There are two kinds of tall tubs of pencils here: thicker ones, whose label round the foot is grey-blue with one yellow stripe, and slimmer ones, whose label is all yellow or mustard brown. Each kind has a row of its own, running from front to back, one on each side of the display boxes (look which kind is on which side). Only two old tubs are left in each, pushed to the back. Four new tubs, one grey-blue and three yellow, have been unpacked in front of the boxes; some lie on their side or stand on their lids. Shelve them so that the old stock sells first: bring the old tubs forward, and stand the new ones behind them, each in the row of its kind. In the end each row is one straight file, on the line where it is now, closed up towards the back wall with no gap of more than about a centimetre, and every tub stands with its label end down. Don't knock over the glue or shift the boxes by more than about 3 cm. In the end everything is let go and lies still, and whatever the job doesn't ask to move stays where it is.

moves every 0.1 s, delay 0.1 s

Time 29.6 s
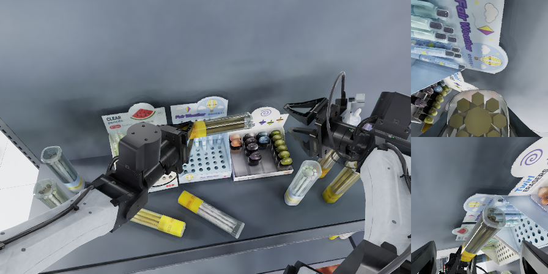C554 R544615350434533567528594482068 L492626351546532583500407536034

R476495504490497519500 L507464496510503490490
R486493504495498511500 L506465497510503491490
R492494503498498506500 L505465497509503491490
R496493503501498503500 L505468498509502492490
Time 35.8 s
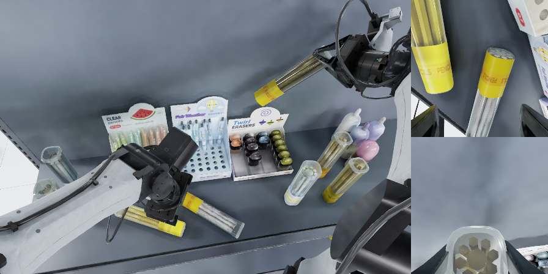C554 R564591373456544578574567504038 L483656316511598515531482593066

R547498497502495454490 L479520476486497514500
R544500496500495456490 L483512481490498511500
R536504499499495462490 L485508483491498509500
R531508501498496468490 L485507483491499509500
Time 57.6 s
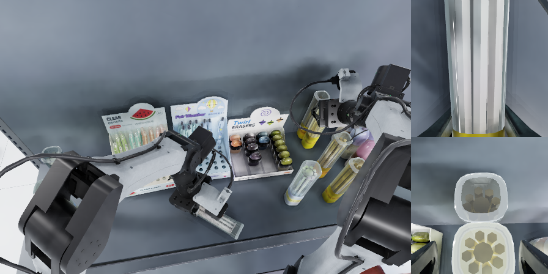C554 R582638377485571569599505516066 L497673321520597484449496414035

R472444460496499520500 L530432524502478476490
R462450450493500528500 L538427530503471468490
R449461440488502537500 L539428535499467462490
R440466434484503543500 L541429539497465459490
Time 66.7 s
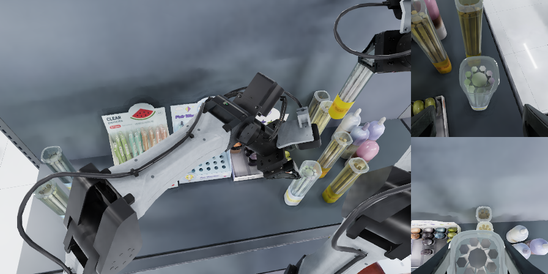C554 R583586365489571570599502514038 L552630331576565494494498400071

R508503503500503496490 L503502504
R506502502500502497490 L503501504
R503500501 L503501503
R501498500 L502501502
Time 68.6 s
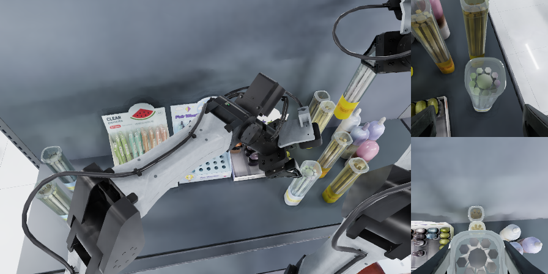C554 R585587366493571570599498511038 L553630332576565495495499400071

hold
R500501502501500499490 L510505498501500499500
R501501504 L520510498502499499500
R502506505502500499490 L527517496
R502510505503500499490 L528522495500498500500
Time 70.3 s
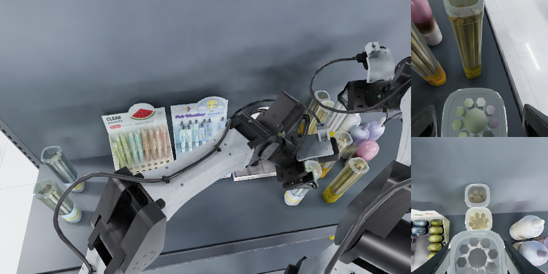C554 R585617367490573568599501513038 L563638329575566496496499400071

R502526507505500498490
R501525508505500498490
R501523507505501498490
R500523507504501499490
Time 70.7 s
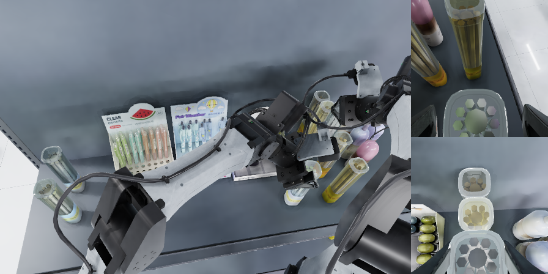C554 R586628368490573568599501513038 L563638329575566496496499400071

R499521506
R499519505502501500490
R498517503500501501490
R498516502
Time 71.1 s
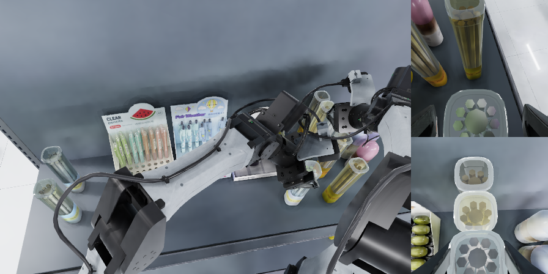C554 R585633369491571570599500514038 L563638329575566496496499400071

R498514501
R498514500498501502490
R499513500498501502490
R499512500498501502490
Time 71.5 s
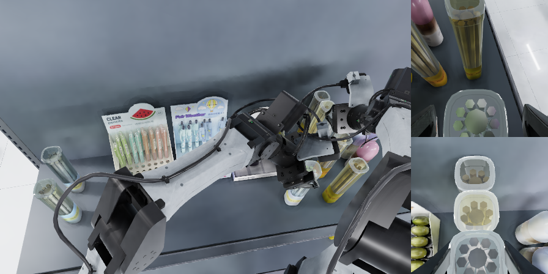C554 R585634369491571570599500514038 L563638329575566496496499400071

R499512500498501502490
R499512500498501502490
R499511500
R499508499
R500503500
hold
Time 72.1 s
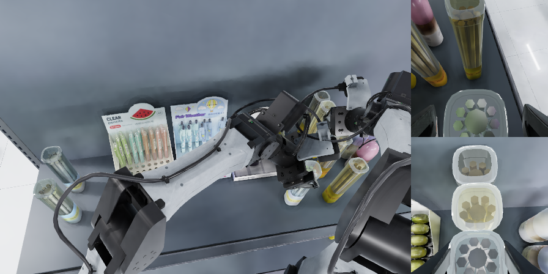C554 R585637369490572569599502513038 L563638329575566496496499400071

hold
hold
hold
R500499500500500500530 L500501500499500500460
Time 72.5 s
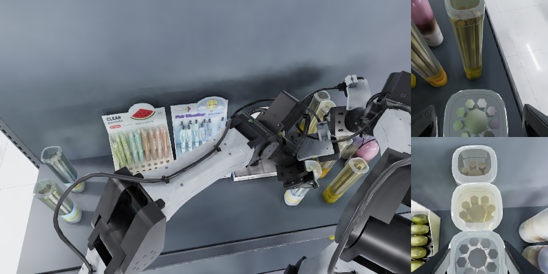C554 R585637369490572569599502513038 L563638329575566496496499400071

R500499500500500500530 L500501500499500500460
R500499500500500500527 L500501500499500500460
L499501499499500500460
L499501499499500500460
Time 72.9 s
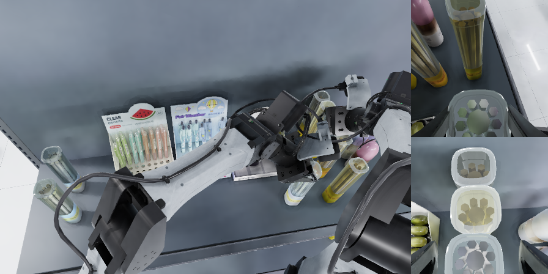C554 R585637369490571569599501513066 L564638329576565496496499400041

L499501499499500500460
hold
R499490492498500501500 L496493499497500502490
R499479486496500502500 L492484498495500503490
R501468477496499502500 L479472502492497504490
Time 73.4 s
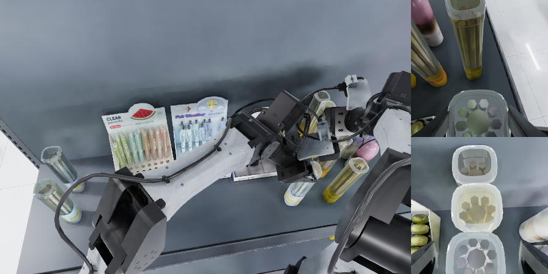C554 R584637369489573568599503513067 L563638329575566496496498400041

R503458470498498500500 L466462506490494504490
R505465455498496499500 L445459512486489504490
R505475445496494499500 L429457515483485505490
R504487430494493499500 L417454513483482505490
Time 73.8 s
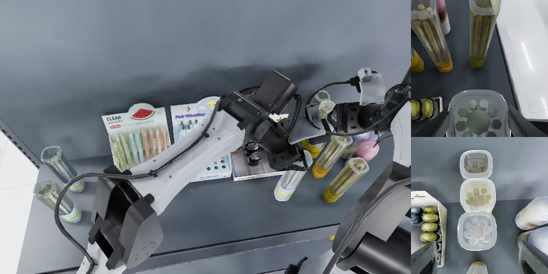C554 R586628361489574566599503513067 L554632334572570495505488401041

R503495421494493499500 L413446510485480503490
R502502418495494499500 L413440503489478502490
R498511420495495500500 L415444498491477503490
R495518434495495500500 L416449497494476504490
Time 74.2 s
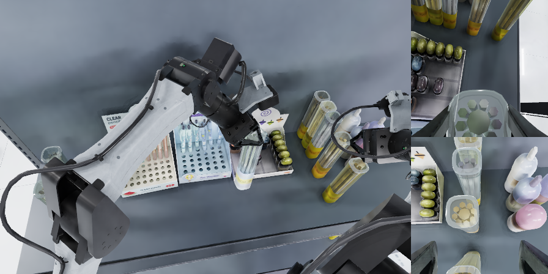C554 R592625338491577563599501512067 L527620344568573503530476408041

R495521447496495500500 L417455499497474506490
R492520467498495500500 L414459500500472507490
R490517482499496500500 L413460501503470507490
R490510491500496501500 L412461500505469507490
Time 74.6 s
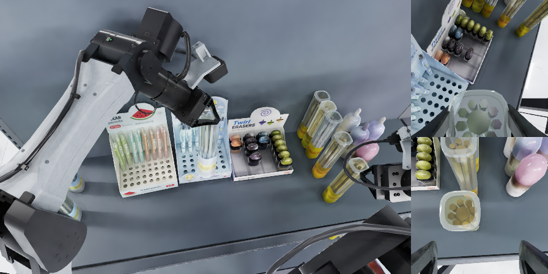C554 R594631323492580559599501512067 L501608348562576519555475420041

R492504496501497500500 L412461500507469507490
R495500497 L411464500508468506490
R494500497 L410467500509467506490
R494499497 L409470500510466506490
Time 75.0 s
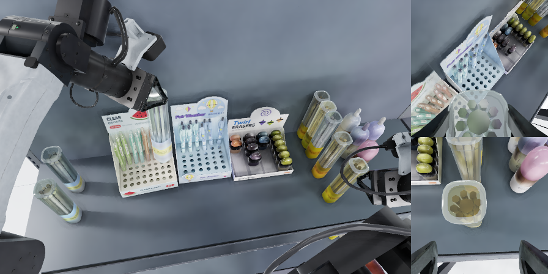C554 R593633322491580559599501513067 L473597351548577542579483442041

R494499497 L410469501512466506490
R495499498 L410469503514466506490
R495500498 L409468505516466507490
R496501498 L412469506517468508490
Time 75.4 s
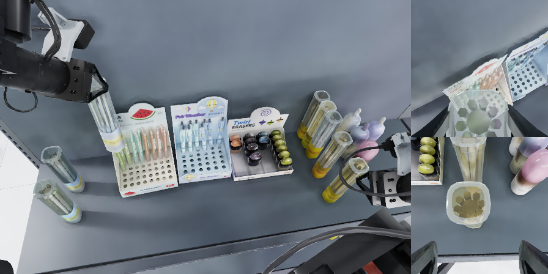C554 R592633322491580560599500515067 L444591352525575561596490473041

R497501498 L416470506517469509490
L429475507515474509490
L439479507514478508490
L458488505511485507490
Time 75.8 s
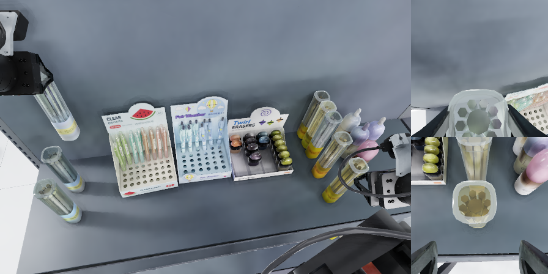C554 R591633321490580559599501516067 L418588355500570571600498503041

L472495504507489505490
L486491501506494504490
L492484500507496504490
L494483500507497504490
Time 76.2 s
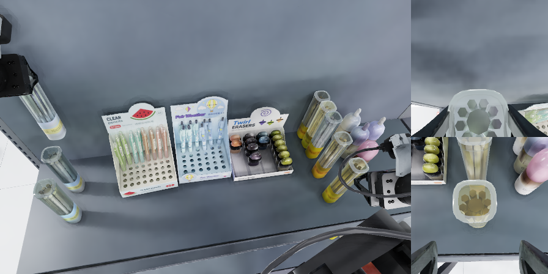C554 R591633321490580559599501515067 L411590356492569572599499512041

L494484499507498504490
L495485498506498504490
L495486497506498503490
L496486496505498503490
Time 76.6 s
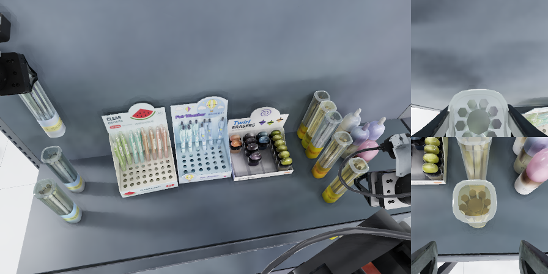C554 R591633321490580559599501515067 L410590357491568573599500512041

L497487496505499502490
L499490498503499502490
L500497500
L500502501
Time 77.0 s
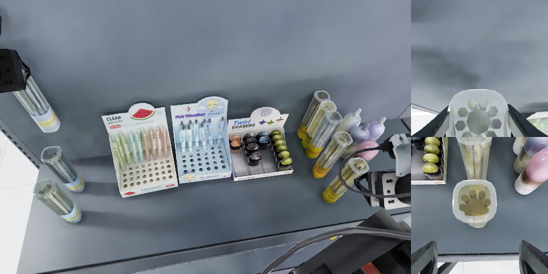C554 R591633321490580559599501515067 L409586356488564576599502514041

L501503501
L502503502
L502503502
L501503501
L500503501
L500503501
L500503501
L500503501
L500503501
L500502501
hold
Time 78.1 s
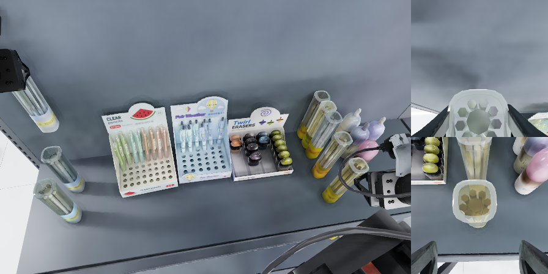C554 R591633321490580559599501515067 L409586356487564576599502515042

hold
hold
hold
R502503512501500498500 L500499500501500500490
R504507524503500496500 L499499502502500500490
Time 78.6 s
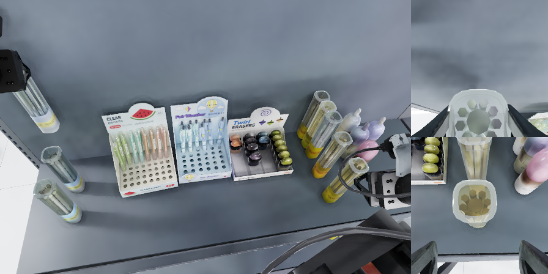C554 R591633321490580560599501515067 L409587356488565575599502515042

R501512532502500497500 L499504503503500501490
R498514534 L499509504504500501490
R499514526499502500500 L499516504504500501490
R500514517497503502500 L499515502506500501490
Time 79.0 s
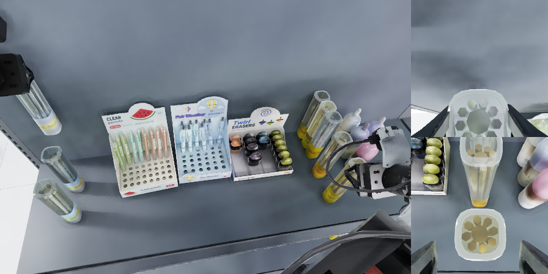C554 R588636329489578561598500518067 L408591357488566574599502515042

R503511509497503501500 L499513502508500502490
R503508506497502500500 L499513502509500502490
R503506504 L498516503509500502490
R503505503 L498519504508500502490
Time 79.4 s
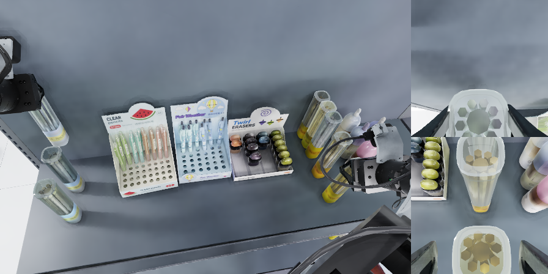C554 R588637332489579561599502516067 L409602357488566574599502515042

R503505503 L498522504508500502490
R503505503 L498522503508500502490
R503504502 L498522504508500502490
R503502502 L497520506508500502490
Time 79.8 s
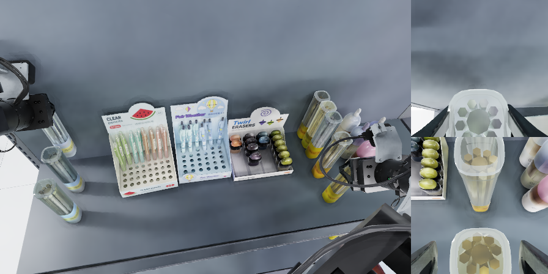C554 R588638332489580560599502516067 L409615357488567574599502515042

R502500501 L496519509508500502490
L496520510508500502490
L496521510507500502490
L496524510505500501490
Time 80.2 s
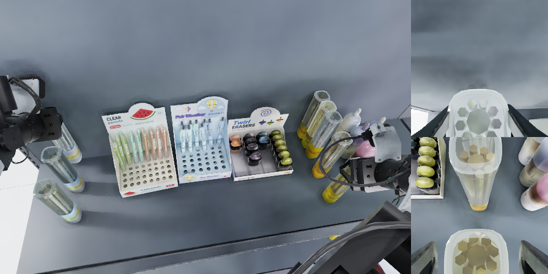C554 R589639332489580559599502515067 L408624357488565575599502515042

L496524509503500501490
L497524508
L498519504501500500490
L499515502
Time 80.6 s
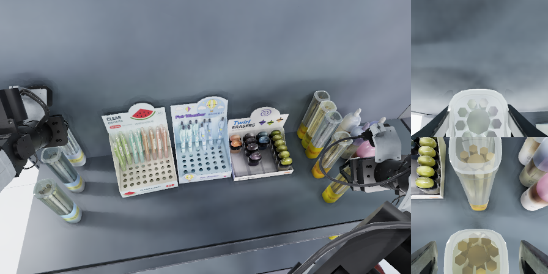C554 R589639332489580559599502515067 L408632359488565575599502515042

L499509502
L499506501
L499505500
L499505500
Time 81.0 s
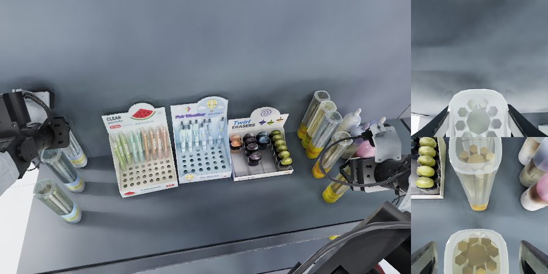C554 R589639332489580559599502515067 L408634360488564575599502515042

L499505500
L499503500
L499502500
hold
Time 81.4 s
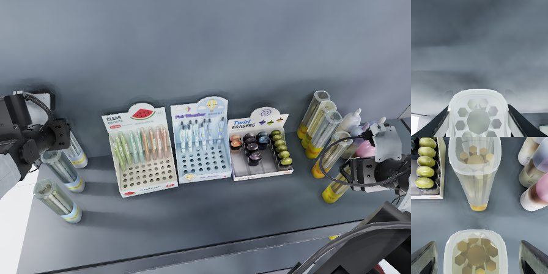C554 R589639332490580559599502515067 L408635360487564576599502515042

hold
hold
hold
hold
R500500500500500500460 L501500500499501500529
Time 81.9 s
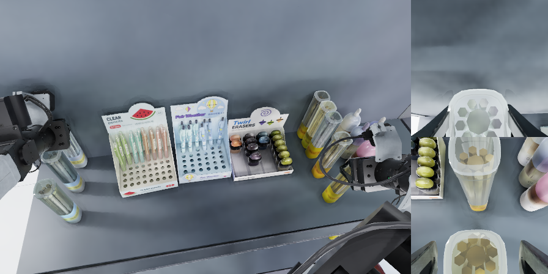C554 R589639332490580559599501515067 L407635360487564576599502515042

R500500500500500500460 L501500500499501500529
R500500500500500500460 L501500500499501500526
R500500500500500500464
R500500500500500500464
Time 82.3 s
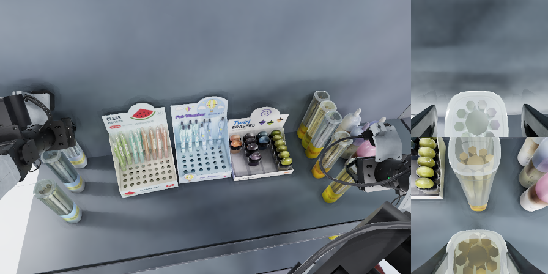C554 R589639332490580559599501515038 L408635360488563576599502515069

R500500500500500500464
hold
R500487499 L502490492497500499500
R500474499 L503480485495500499500
R502475513502501499490 L505470474495500499500
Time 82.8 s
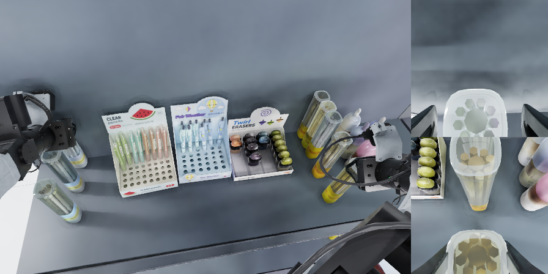C554 R589637332489580559599502515038 L408635359488565575599501514069

R503485525503501498490 L507463465496501499500
R498501529 L510469449494501499500
R500507528500503501490 L512479438492502498500
R503504526501504500490 L515494423489502498500
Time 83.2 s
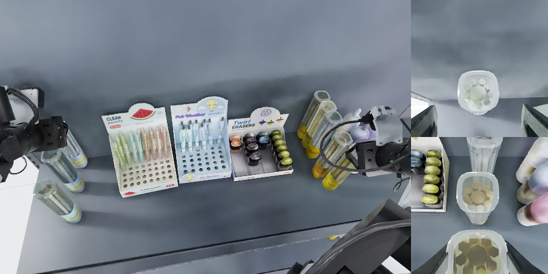C554 R588633339488579560598501518038 L409624350489567573599501514069

R505500525502504499490 L518507411487502497500
R505498524502504498490 L519521408485501497500
R505498522502503498490 L519526412485501497500
R505497519502503498490 L516530427487500497500
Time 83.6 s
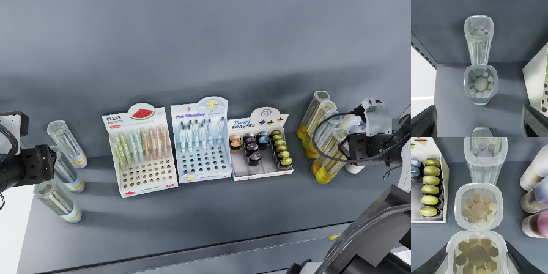C554 R586635346488580559599503517038 L412621326489571569599502514069

R506497516502503498490 L514532439488500498500
R507500511502502498490 L511531460490500498500
R507504508502502498490 L508529476491500498500
R506506505 L505522488494500498500
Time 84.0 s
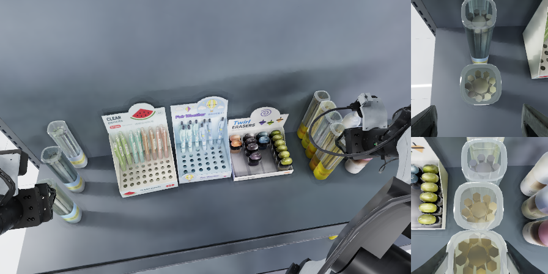C554 R586636349488580558599503516038 L415627310488576564599502515069

R504508504500501498490 L503515492496500499500
R503508502 L502511494497500499500
R502508501 L502508494
R502507501 L502508494
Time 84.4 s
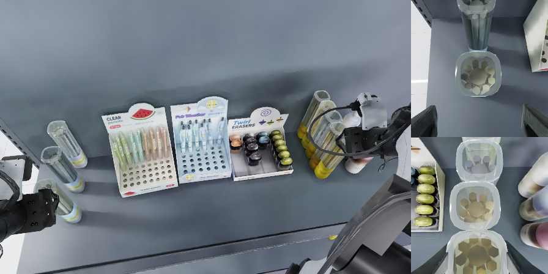C554 R587636350489580559599502516038 L415629309489578562599502515069

R502506501 L502508495
R502506501 L502507495
R502505500 L501504496
R501504500 L501501497
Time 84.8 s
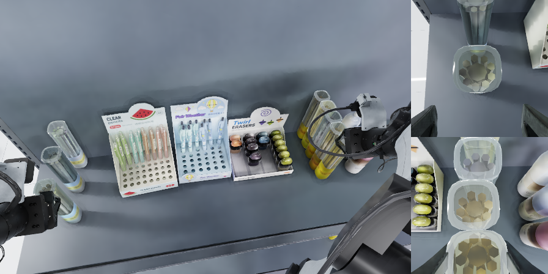C554 R587637350490580559599502516038 L416631308490579560599501515069

hold
hold
hold
hold
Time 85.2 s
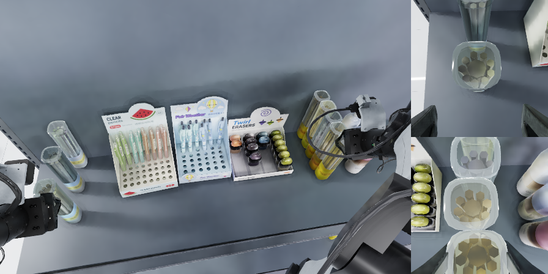C554 R587638350490580559599501515038 L416631307490579560599501515069

R500500500500500500532
R500500500500500500532
R500500500500500500528
hold
R499501498
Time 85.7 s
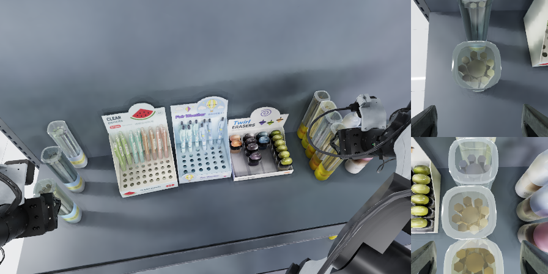C554 R588638350491580559599501515068 L416631307490579560599501515069

R499501498
R499501498
R497488493498500502500 L496501514502499502500
R496476488497500504500 L492503527504499503500
R498454485500500503500 L490508535504498502500
R501435485505499502500 L490513537503498501500
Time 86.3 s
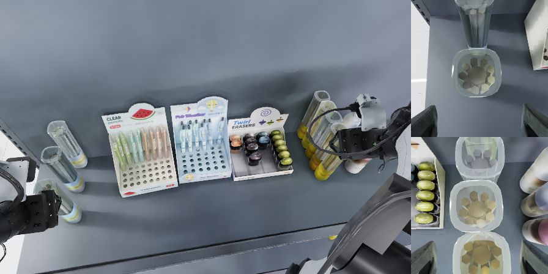C554 R587635349489582557599503515068 L415632310489579560599503514069

R501432481509499502500 L492511527502497500500
R499435477512499502500 L495506519502498500500
R497449480510498501500 L497499512503498501500
R497459485508497500500 L498498509503498501500
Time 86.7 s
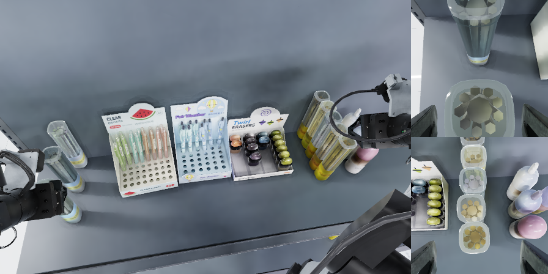C554 R590617345490577563599503512068 L414638317490581558599502515069

R496473492505497500500 L498497507503498500500
R496482495504497500500 L498498506502498500500
R496488497503498500500 L498498505
R497489498503498500500 L498498505
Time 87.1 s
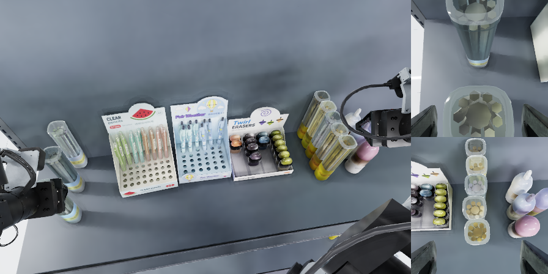C554 R589612343489575565599503513068 L414638318490581558599502515069

R498488498503498499500 L498498504
R498488498504498499500 L499498503
R499489499503499499500 L499498502
R499493499
